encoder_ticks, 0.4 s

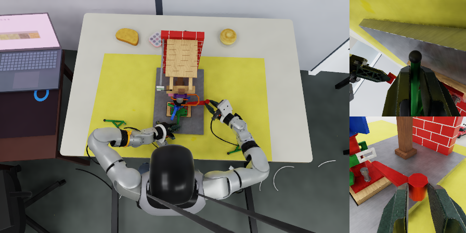R joints -29 -67 43 11 64 -13 25, 350 -160 72, 70 66 -25, 69 -73 1, 19. L joints -80 54 -109 -23 68 15 -10, 258 -24 36, 40 -74 -54, 52 67 -53, 9. Camera -5 0 1024, 30 -1 -96, 0 -100 1
1715,1280,2534,2171,2780,1900,2335,19,1141,2666,811,1791,2825,2224,1935,9

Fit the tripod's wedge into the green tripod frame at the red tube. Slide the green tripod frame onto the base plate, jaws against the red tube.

1715,1280,2534,2171,2780,1900,2335,0,1151,2640,819,1824,2806,2234,1936,0
